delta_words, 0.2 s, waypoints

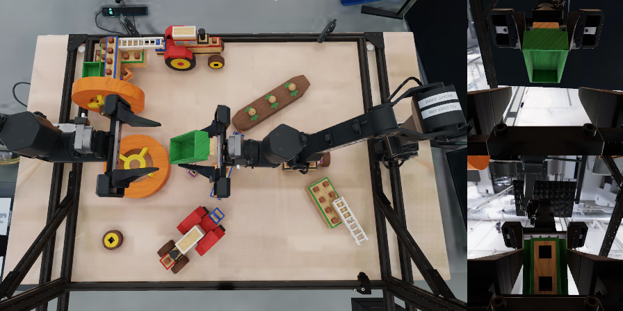R -98 542 117, -98 -19 -1, 0 3 -100, 52. L -148 495 116, 100 -7 -1, 1 -2 100, 79. Camera 805, 0 98 20, 100 0 0

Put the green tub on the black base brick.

R away 1 tipaway 0 close 41 L right 11 tipaway 0 open 1
